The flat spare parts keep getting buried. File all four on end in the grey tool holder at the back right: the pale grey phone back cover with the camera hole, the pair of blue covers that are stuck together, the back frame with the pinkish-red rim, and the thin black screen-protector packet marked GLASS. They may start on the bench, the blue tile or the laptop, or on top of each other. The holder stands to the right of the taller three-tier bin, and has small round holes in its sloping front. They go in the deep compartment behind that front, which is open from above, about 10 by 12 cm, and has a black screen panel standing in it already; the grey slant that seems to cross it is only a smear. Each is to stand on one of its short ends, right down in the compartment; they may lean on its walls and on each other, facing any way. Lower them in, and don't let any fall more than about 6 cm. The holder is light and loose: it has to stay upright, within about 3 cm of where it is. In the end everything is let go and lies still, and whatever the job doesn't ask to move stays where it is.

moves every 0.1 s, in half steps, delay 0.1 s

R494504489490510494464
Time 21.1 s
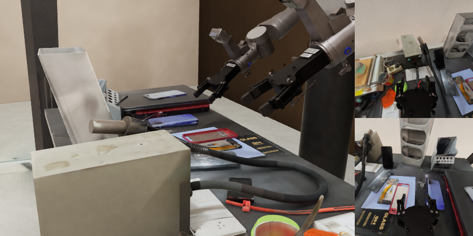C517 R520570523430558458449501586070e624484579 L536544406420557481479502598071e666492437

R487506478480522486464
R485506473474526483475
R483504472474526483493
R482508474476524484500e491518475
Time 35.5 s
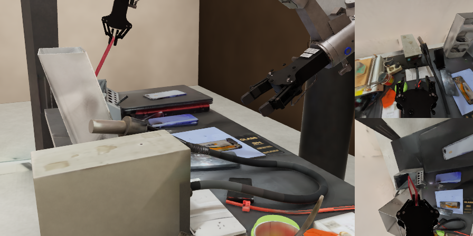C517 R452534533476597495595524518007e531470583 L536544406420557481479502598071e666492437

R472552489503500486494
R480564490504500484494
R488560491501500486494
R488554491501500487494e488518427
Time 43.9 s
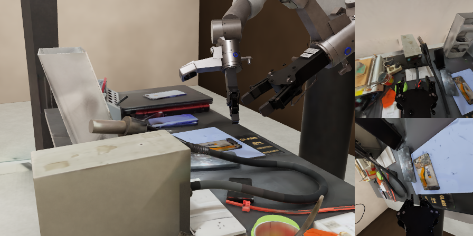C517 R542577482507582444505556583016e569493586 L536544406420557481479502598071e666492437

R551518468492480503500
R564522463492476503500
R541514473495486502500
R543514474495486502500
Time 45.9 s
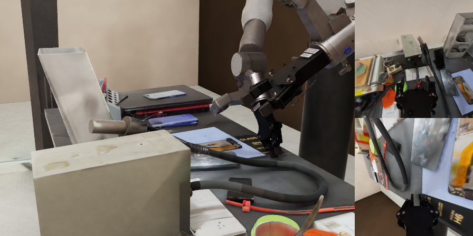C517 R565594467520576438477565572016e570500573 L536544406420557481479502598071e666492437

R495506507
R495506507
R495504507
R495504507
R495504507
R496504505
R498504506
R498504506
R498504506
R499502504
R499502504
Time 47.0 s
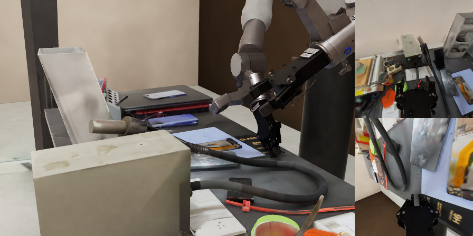C517 R565594468520576438477565572014e570500573 L536544406420557481479502598071e666492437

R499502504
R499502504
R499502504
R499502502
R499502502
R499502504
R499502502
R496504509
R493504517
R489504522
R489504522502502501500
R490504526502504501500
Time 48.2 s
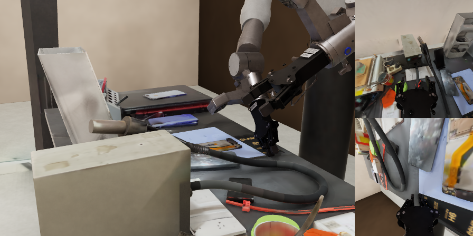C517 R563594470520576438477565572014e570499575 L536544406420557481479502598071e666492437

R489504528500506500500
R489504532501510498500
R488504536503510499500
R487504540503512499500
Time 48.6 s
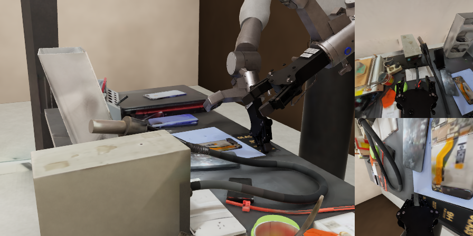C517 R560594475516576437481565573014e570498579 L536544406420557481479502598071e666492437

R484504541503514499500
R486504542501514498500
R485504544500514500500
R485506544502518501500
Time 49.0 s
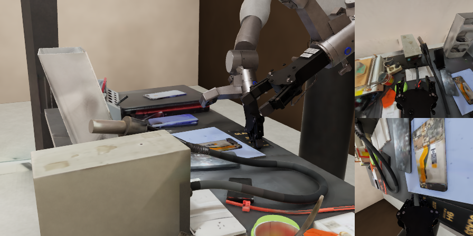C517 R556594482510576435488566575014e572495584 L536544406420557481479502598071e666492437

R485506544503518499500
R487504544503520499500
R484504545503522499500e530488522
R487506544501522498500
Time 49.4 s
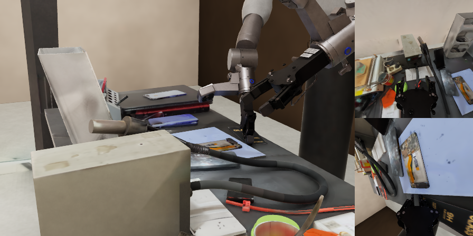C517 R552594488502576435497565576013e575493589 L536544406420557481479502598071e666492437

R486506542501522498500
R488506541503522499500
R489506539503522499500
R493506534501518496500
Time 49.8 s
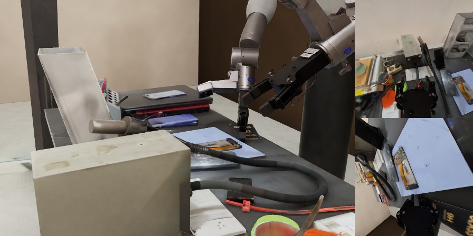C517 R547594496490575435510566575013e580490593 L536544406420557481479502598071e666492437

R494504532501516496500
R499470525500512500500
R506436517497506501500
R518444526489504502500
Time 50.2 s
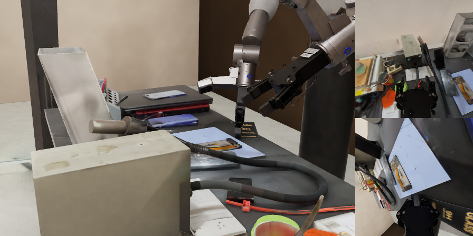C517 R546591503484576437518565574015e583487597 L536544406420557481479502598071e666492437

R523474550485506505500
R531496568487508501500e528462532
R531500568487508501523e528466526
R529500569486508503523
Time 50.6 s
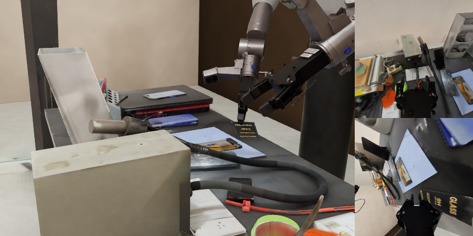C517 R548585511479570431518572567015e586479604 L536544406420557481479502598071e666492437

R529500569486508503514
R528500571487508501500
R528500571487508501500
R525502568488508504500
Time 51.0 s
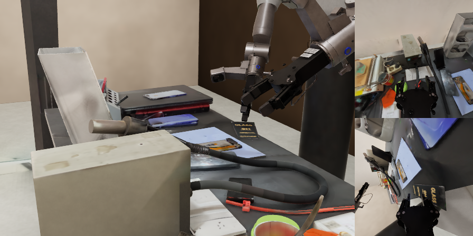C517 R553585526472560425520580557037e589473608 L536544406420557481479502598071e666492437

R525504568488508504500
R524504565486508503500
R522506558486508503500
R516506536491506501500
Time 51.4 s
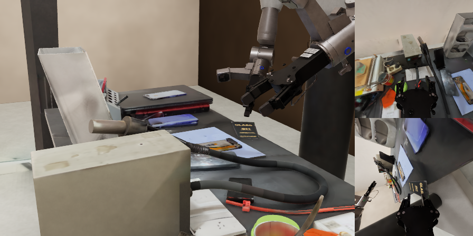C517 R558585540467552421519586548037e592473608 L536544406420557481479502598071e666492437

R509520516493504502500
R504526501490504503500
R503528499491504501500
R501522496493502502500
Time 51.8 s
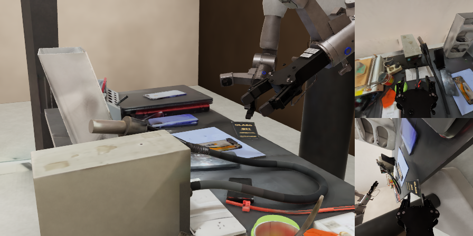C517 R560589545464548420518588544037e594477605 L536544406420557481479502598071e666492437

R500516496493502502500
R500512494493502502500
R500510496
R500510494
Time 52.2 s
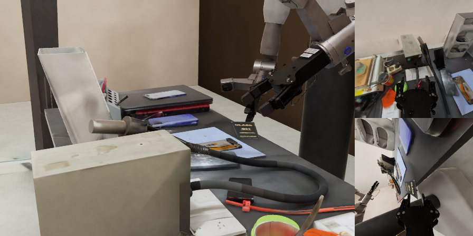C517 R560593546463545419517589541037e594483600 L536544406420557481479502598071e666492437

R500508494494502500500
R501508492493502502500
R500508494
R501502492
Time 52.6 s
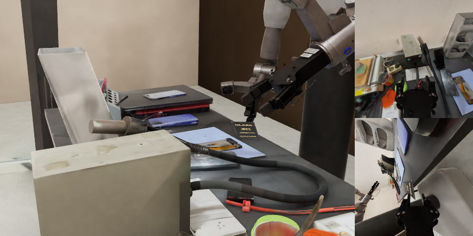C517 R560596547462543418517590540037e593486597 L536544406420557481479502598071e666492437

R499498491
R500496489
R502496490
R502496490
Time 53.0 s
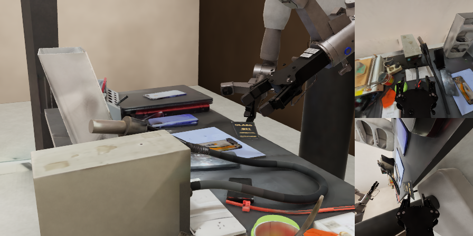C517 R560596547462543418517590539037e593487596 L536544406420557481479502598071e666492437

R500496494
R500498496
hold
hold
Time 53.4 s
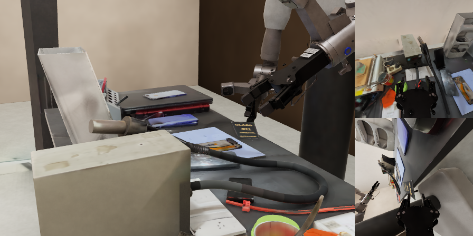C517 R560596546462542418517591539037e593487596 L536544406420557481479502598071e666492437

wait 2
R495500490506492511500
R494500478515482523500
R489500472515476523500
R491500473512472520500
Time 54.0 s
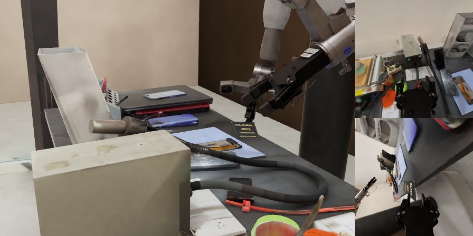C517 R559596543464543418507590544037e593487596 L536544406420557481479502598071e666492437

R489502474506472511500
R486500475502474505500
R487500484501486503463
R488500491501496503463
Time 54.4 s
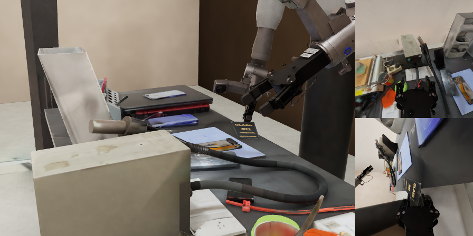C517 R558596537477545414490587548031e588486597 L536544406420557481479502598071e666492437

R499498497499500497475
R499494502500502496487
R499492504500502496487
R500492504500504494488
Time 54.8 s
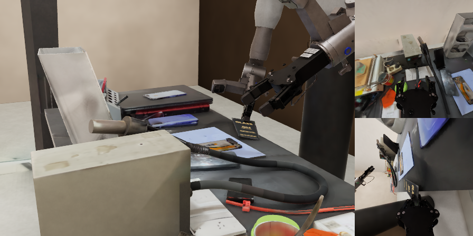C517 R557595536478544413491588547013e587486597 L536544406420557481479502598071e666492437

R498472499496506488490
R496448494494510483490
R495436491494510483491
R500432489494508483493
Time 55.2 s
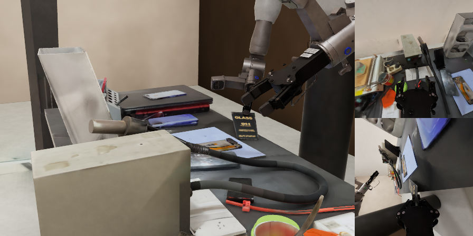C517 R556587534477542412503590543006e587480603 L536544406420557481479502598071e666492437

R497426480503504486500
R497418469509500493500
R499442476e500450528
R505478493e510484508
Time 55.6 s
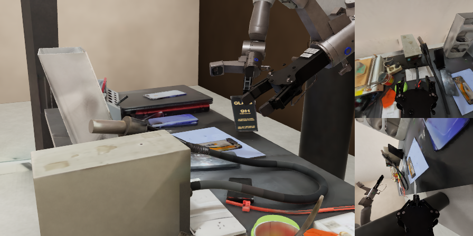C517 R555573529477546414511589544002e585468612 L536544406420557481479502598071e666492437

R503500503
hold
hold
hold
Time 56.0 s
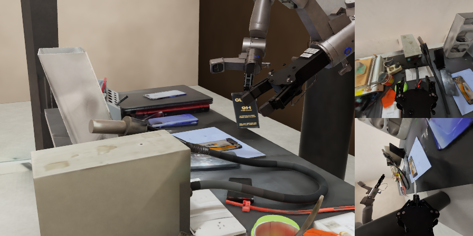C517 R555572528478546414511589545002e586466613 L536544406420557481479502598071e666492437

R471488502506510496499
R445478504511522494499
R443472503509520495499
R447472503509520495499
R438472504511522494499
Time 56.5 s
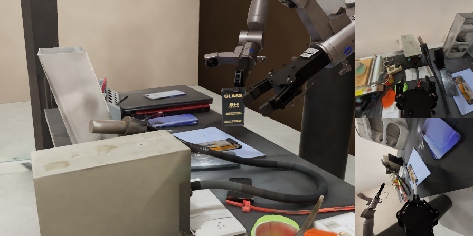C517 R545568529469553421522585548002e585462615 L536544406420557481479502598071e666492437

R446472500509520495499
R444472502509520495499
R439472502509522493499
R442470499508520497499
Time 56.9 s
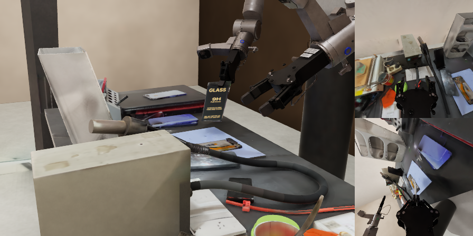C517 R535564530460559430533580549002e583458616 L536544406420557481479502598071e666492437

R444470502508520497499e504494501
R438472504511522494499e506500500
R440472500509522495499
R441466496506522496499
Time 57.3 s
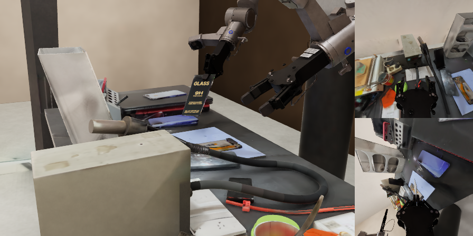C517 R522559531453567443546574549002e582457617 L536544406420557481479502598071e666492437

R434464500509524495499
R437464497508520497499
R426452497510524497499e510540485
R414442501513530494499e506558474
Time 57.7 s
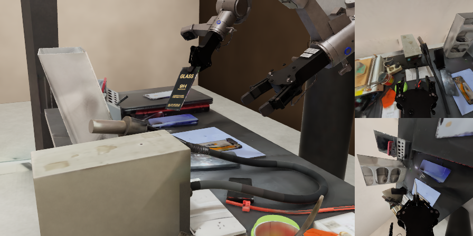C517 R512554532448572454556569546002e581459616 L536544406420557481479502598071e666492437

R401428496510534495499
R397426494510534495499
R400426491510532495499
R399424490510532497499e417562442
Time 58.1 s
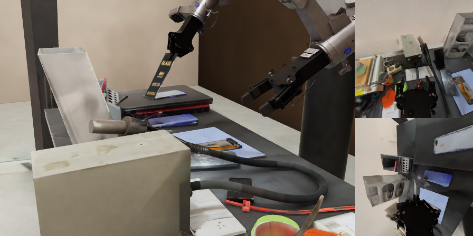C517 R496544534446581476571558538002e577470610 L536544406420557481479502598071e666492437

R397426494510532495499e401548435
R398428492510534495499
R394426495512532496499
R398426492512532496499
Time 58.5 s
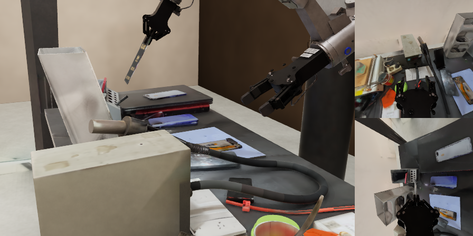C517 R477530534450586499584549523002e556478598 L536544406420557481479502598071e666492437

R425444510513520501499e382392488
R450460519509514504499e440434494
R471474514504504506499
R494494504
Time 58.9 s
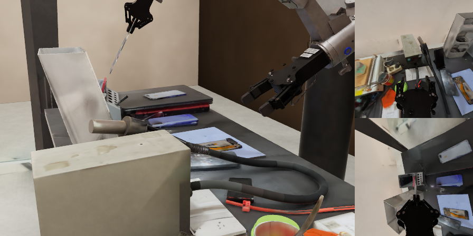C517 R466523533451587509587547516002e536464594 L536544406420557481479502598071e666492437

R498500506
hold
hold
hold
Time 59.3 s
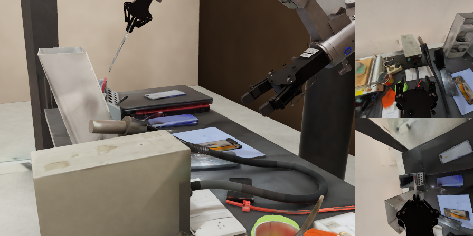C517 R466522534451587509587547516002e536463594 L536544406420557481479502598071e666492437

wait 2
R472496494502500494499
R443494486503500488499
R423484483503502488499
R445484487500502494499
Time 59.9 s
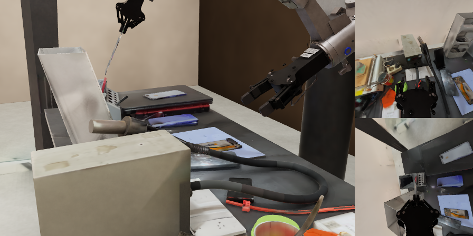C517 R461523533455589510589543517002e532461591 L536544406420557481479502598071e666492437

R447500488502500494499
R444524484503500486499
R445530483501502486499
R459542488502502490499
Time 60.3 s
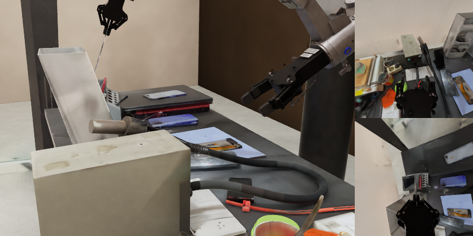C517 R448525530464592512592534517002e524460581 L536544406420557481479502598071e666492437

R477560493502500490499
R490562494502500490499e500542455
R493564495502500490499e504546450
R497574490498502489499
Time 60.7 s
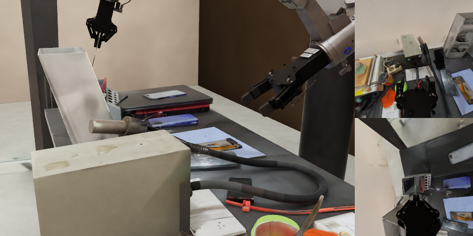C517 R443533530468594514594529518002e521463572 L536544406420557481479502598071e666492437

R496568494500502489499
R495558496501500492499
R495550496500500494499e506528453
R497544497e507528454
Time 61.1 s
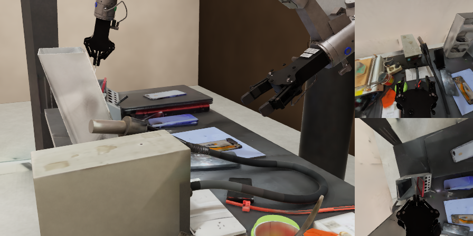C517 R441547529475596514596523519002e521469562 L536544406420557481479502598071e666492437

R506542491498502493499
R504524495
R500516496
R498516495
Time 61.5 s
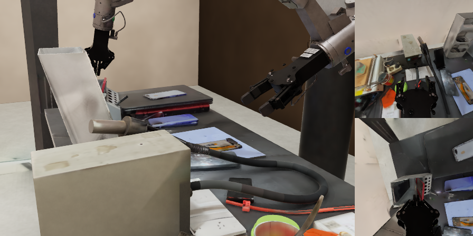C517 R441554529478596515596519518002e522472556 L536544406420557481479502598071e666492437

R501516496
R503514497e508514486
R503514497e508514486
R507518492
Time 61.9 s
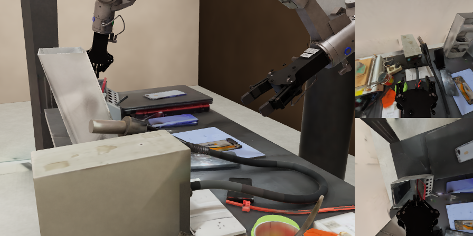C517 R440556529477596515596520519002e523473554 L536544406420557481479502598071e666492437

R504514495
R503514497
R503508497
R503504497
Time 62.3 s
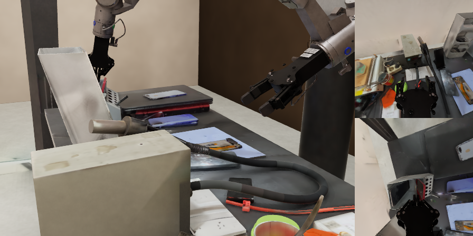C517 R441559529477596514596520518002e523474553 L536544406420557481479502598071e666492437

hold
hold
hold
hold
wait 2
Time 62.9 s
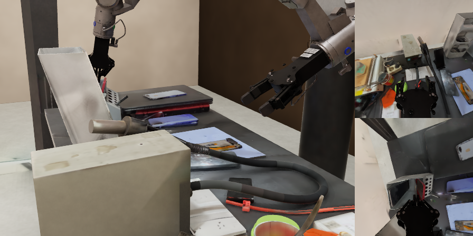C517 R441559529478596514596520518002e523475553 L536544406420557481479502598071e666492437

hold
hold
R500500500500500500514
R500500500500500500508
R500500500500500500505
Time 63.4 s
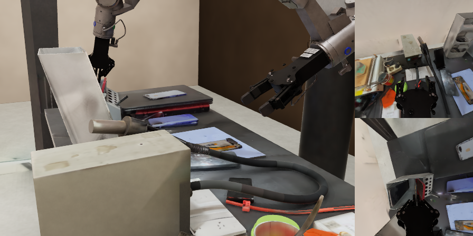C517 R441559528478596514596520518007e523475553 L536544406420557481479502598071e666492437

hold
R505478498
R509458495
R509436493
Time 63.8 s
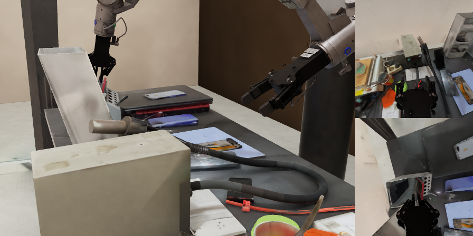C517 R442558528479597514597519518009e523475553 L536544406420557481479502598071e666492437

R512426492
R504452495
R496482499
hold
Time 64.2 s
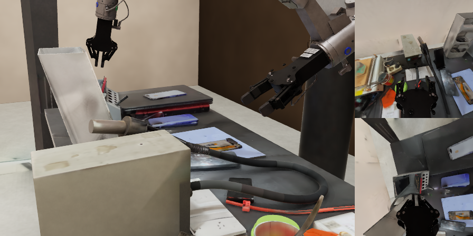C517 R444547526478597514596519518009e524473561 L536544406420557481479502598071e666492437

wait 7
R523508518493492508500
R545516533487484516500
R544522536491488512500
R546522535489488511500
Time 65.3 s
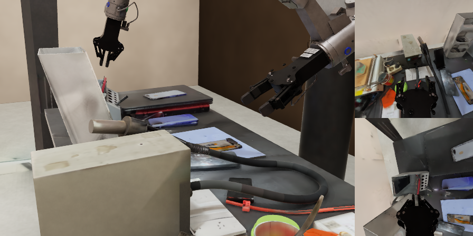C517 R448547530470595507593528523009e530476572 L536544406420557481479502598071e666492437

R551520535485484518500
R544520536492488510500
R547524538493488508500e572516556
R547522540486484518500e592514566
